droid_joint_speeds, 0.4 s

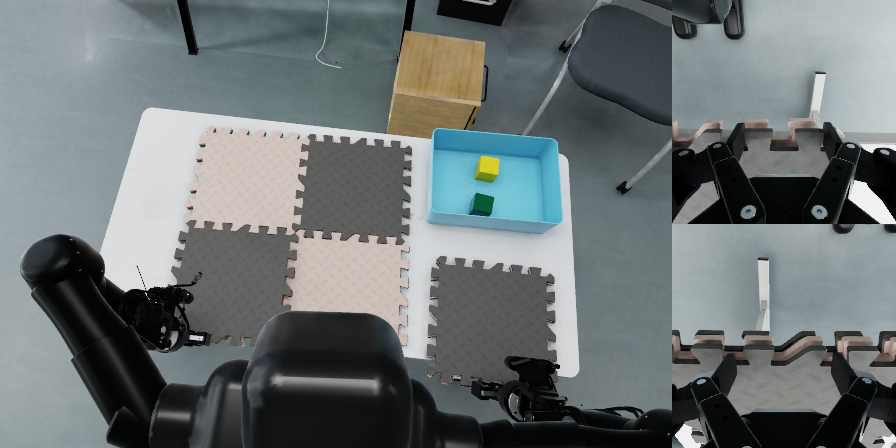R joints 70 -84 -55 122 -81 -6 -22, 136 -393 43, 26 0 -97, 1 100 0, 85. L joints -96 42 77 -121 37 15 15, 163 332 26, 6 0 -100, -1 100 0, 73. Camera 31 -15 1219, 36 2 -93, 11 -99 2

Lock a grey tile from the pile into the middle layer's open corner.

[0.00, 0.00, 0.00, 0.00, 0.00, 0.00, 0.00, 0.04, 0.04, -0.02, -0.03, 0.08, -0.02, -0.04, -0.04, 0.25]
